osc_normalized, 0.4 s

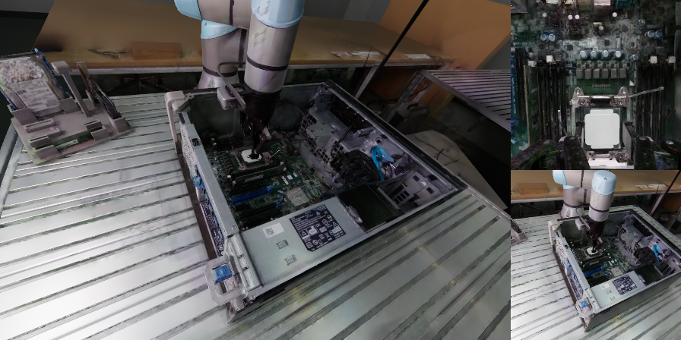R 332 -28 57, -1 0 -100, -100 0 1, 45. Camera 661 -230 409, -55 38 -74, 42 90 15

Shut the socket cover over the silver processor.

[0.004, 0.077, 0.107, 0.000, 0.000, 0.000, -0.01]
